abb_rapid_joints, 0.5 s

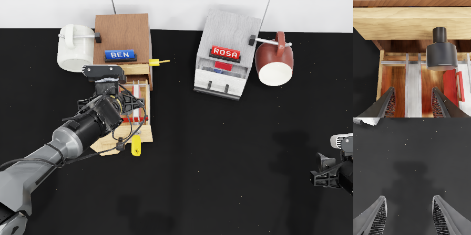R joints -19 49 -41 19 50 -32, 236 -322 187, 65 7 -76, 11 -99 0, 44. L joints -33 105 -73 36 37 -58, 423 126 84, 58 3 -82, 3 -100 -1, 36. Camera 22 -14 884, 40 -1 -92, -2 -100 0
T_ROB_R: MoveAbsJ [-18.9,48.9,-40.8,19.1,49.8,-31.8], vmax, fine, tool0;
T_ROB_R: g_MoveTo 44.3;
T_ROB_L: MoveAbsJ [-33.4,105.0,-73.2,35.6,37.0,-58.4], vmax, fine, tool0;
T_ROB_L: g_MoveTo 35.7;

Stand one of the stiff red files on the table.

T_ROB_R: g_MoveTo 43.9;
T_ROB_L: MoveAbsJ [-33.1,105.0,-73.2,35.8,36.0,-58.3], vmax, fine, tool0;
T_ROB_L: g_MoveTo 0.0;
